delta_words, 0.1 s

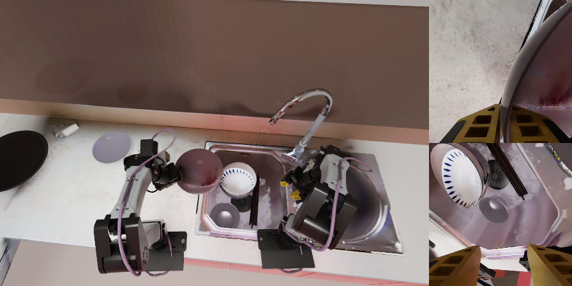R 272 840 334, -44 90 3, 66 35 -66, 44. L -148 837 373, 42 88 23, 83 -47 31, 5. Camera 1145, 0 84 54, 100 1 0

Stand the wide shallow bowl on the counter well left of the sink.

R right 36 down 24 away 10 tipnear 4 cw 4 open 1 L left 32 down 7 near 24 tipnear 4 tipright 1 close 5
